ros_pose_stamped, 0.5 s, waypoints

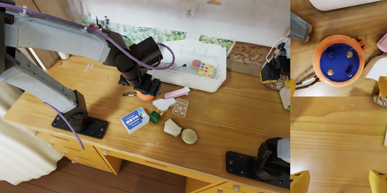R 256 -320 151, 21 2 -98, 8 -100 0, 64. L 180 120 68, 34 -16 -92, -21 -97 9, 93. Camera -198 20 560, 56 13 -82, 25 -97 1
right_pose: {position: {x: 0.2562, y: -0.3201, z: 0.1505}, orientation: {x: -0.994, y: -0.041, z: -0.105, w: 0.007}}
right_gripper: {position: 0.0643}
left_pose: {position: {x: 0.1796, y: 0.1204, z: 0.0676}, orientation: {x: 0.977, y: -0.093, z: 0.182, w: 0.066}}
left_gripper: {position: 0.0930}

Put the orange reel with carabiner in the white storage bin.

right_pose: {position: {x: 0.2562, y: -0.3201, z: 0.1507}, orientation: {x: -0.994, y: -0.041, z: -0.105, w: 0.006}}
right_gripper: {position: 0.0652}
left_pose: {position: {x: 0.1963, y: 0.1070, z: 0.0203}, orientation: {x: 0.972, y: -0.101, z: 0.197, w: 0.083}}
